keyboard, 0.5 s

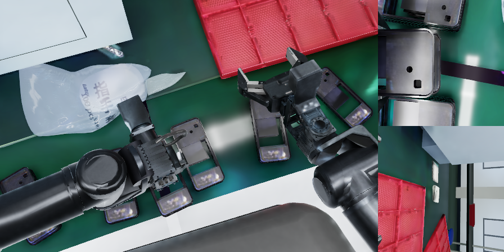R 149 747 368, -39 25 89, 91 0 41, 107. L -58 838 135, 0 100 0, 90 0 43, 73. Camera 907, 0 96 28, 100 0 0

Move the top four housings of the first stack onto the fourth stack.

L> d51 f3 w11 e1 x22
